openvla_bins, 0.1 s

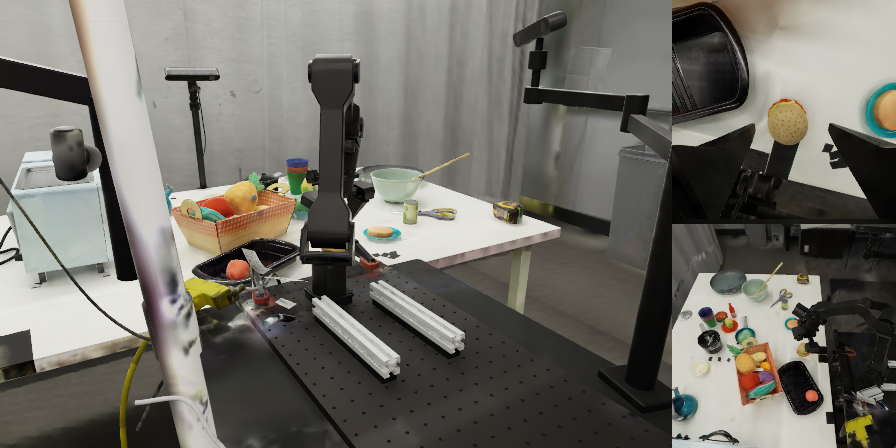R -2 0 1199, -14 88 44, 73 -21 65, 85. Camera 477, -1 -94 -33

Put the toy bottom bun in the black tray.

133 124 136 128 128 128 255
